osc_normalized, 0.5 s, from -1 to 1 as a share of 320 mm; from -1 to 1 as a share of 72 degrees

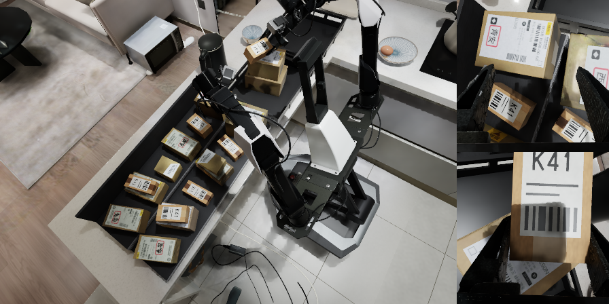R 417 -121 245, 45 62 -64, 89 -29 35, 56. L 414 176 252, 47 -54 -70, -88 -35 -33, 71. Camera -2 564 929, 33 -28 -90, -79 -60 -11

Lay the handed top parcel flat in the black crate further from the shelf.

[0.039, -0.309, -0.040, 0.099, 0.085, -0.325, 0.72, 0.039, 0.439, -0.069, -0.052, 0.085, 0.380, -0.68]
